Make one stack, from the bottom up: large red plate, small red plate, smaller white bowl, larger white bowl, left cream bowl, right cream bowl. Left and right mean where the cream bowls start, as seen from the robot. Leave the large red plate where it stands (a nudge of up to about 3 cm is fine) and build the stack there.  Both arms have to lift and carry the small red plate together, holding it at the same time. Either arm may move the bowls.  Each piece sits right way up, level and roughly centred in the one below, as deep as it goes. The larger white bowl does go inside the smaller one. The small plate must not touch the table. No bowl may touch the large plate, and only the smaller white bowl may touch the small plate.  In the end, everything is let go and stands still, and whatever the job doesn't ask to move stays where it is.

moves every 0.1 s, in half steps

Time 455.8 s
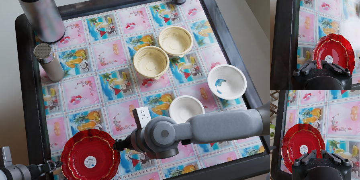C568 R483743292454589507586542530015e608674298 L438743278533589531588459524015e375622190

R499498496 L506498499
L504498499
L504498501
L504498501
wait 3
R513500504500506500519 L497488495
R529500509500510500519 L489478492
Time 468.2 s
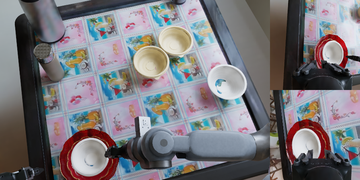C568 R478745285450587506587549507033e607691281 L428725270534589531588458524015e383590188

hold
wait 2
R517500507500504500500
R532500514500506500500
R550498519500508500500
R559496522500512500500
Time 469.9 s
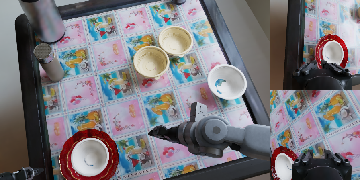C568 R518743303455587520586549484033e640664266 L428725270534589531588458524015e383590188

R570498528500512498500e536446470
R568496528500512498500e534444469
R569498526500514498500
R568498528500514498500
R570498528500512498500
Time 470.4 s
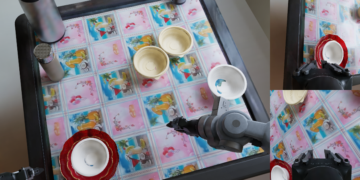C568 R534742310457587525584548474033e647648261 L428725270534589531588458524015e383590188

R572498531500512498500
R574500531500514498500
R572500531500514498500
R572500529500512498500
R572498531500512498500
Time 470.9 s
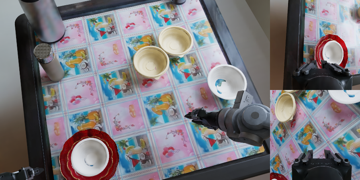C568 R551741318460587530580548465033e651632258 L428725270534589531588458524015e383590188

R574500529501512496500
R572500529501512496500
R572500527500514498500
R572500527500514498500
R575502525498512498500
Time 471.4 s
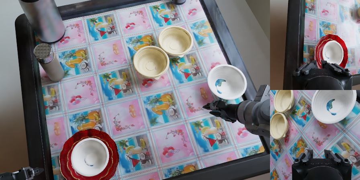C568 R568740326465587535576548457033e651619256 L428725270534589531588458524015e383590188

R572500527498512498500
R574500529501514496500
R570500528500512498500e493460503
R570500528500514498500e493464503
R574500529501516496500
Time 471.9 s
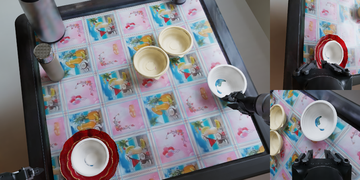C568 R583739332469587538572547449033e650611255 L428725270534589531588458524015e383590188

R572502529500518498500
R571504526500518498500
R546504516500512498500
R538506515
R536508514
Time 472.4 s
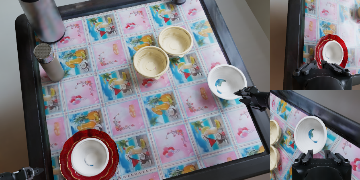C568 R597740339475587542566547441033e650608255 L428725270534589531588458524015e383590188

R542510517
R529508509500502500500
R523510506
R518514503498502500500e505516493
R518514503e505518493
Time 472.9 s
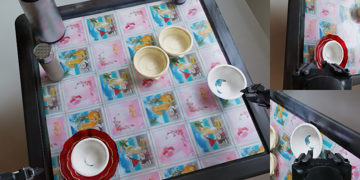C568 R603742341475587542565547440033e650610255 L428725270534589531588458524015e383590188

R511508504500502500500
R511506504
R510508504
R511508504500502500500
R510508502
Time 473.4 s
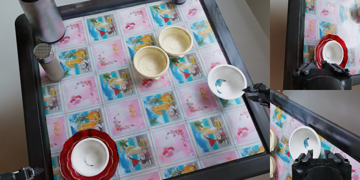C568 R606743342476587542564547439033e651612254 L428725270534589531588458524015e383590188

R506506499
R502504498
R500504498
R501504496
R501502496
R501502496
R501502496
R503502496
R503502496
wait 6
R495514505
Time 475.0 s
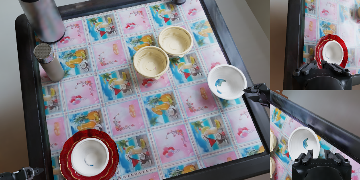C568 R607744342476587542564547439033e651613255 L428725270534589531588458524015e383590188

R492526511
R487538518
R488542524
R488536520
R491526517
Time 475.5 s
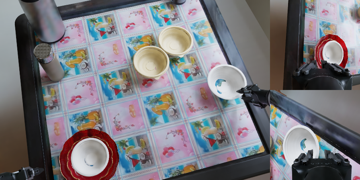C568 R604753345476588542564547439033e652623256 L428725270534589531588458524015e383590188

R496512513502500500467
R499502508502500500467
R499496506502500500477
R499496504500500500493
R499498504500500498493
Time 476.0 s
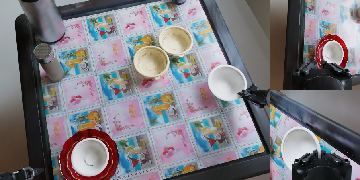C568 R604755346476588542564547439008e652625257 L428725270534589531588458524015e383590188

R499496506502500498493
R497484506
R495470503
R497446504
R497428506
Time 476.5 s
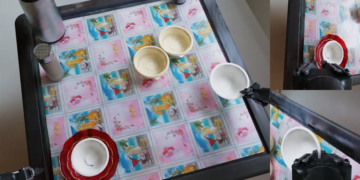C568 R604748346477588542564546439008e651620256 L428725270534589531588458524015e383590188

R495426507
R493434505
R493462503
R495484505
R494496501
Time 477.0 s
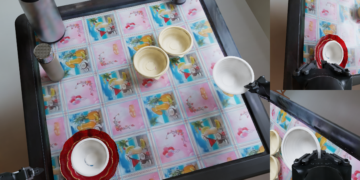C568 R604738347477587543565547439008e651612254 L428725270534589531588458524015e383590188

R496498501
R495498503
R497496504
R497496504
R497496504
R497496504
R497496504
R498498502
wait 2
R483498493500498500493
R470498487500494500493
R449500479498490502493
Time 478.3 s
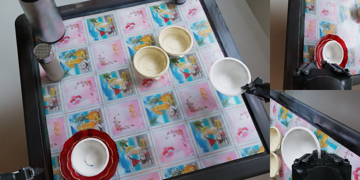C568 R600738345476588542566546441008e651612254 L428725270534589531588458524015e383590188

R440500473498488500493
R428498469500484500493
R427498467500484500493
R429500467500486502493
R429502467500486502493
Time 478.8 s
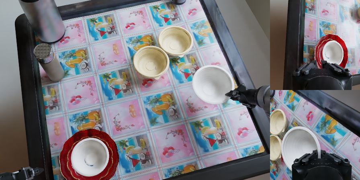C568 R584738338471588538573546449008e651615255 L428725270534589531588458524015e383590188

R431502466498486500493
R429500465498484500493
R427498467500484502493
R428498469500486502493
R429498467500486500493
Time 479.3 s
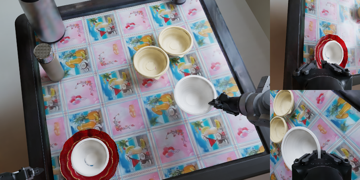C568 R567738329467589533579545458008e651622256 L428725270534589531588458524015e383590188

R428498469500486500493
R426496469500484502493
R428496471500484502493
R428496469500486502493
R426496469500486502493
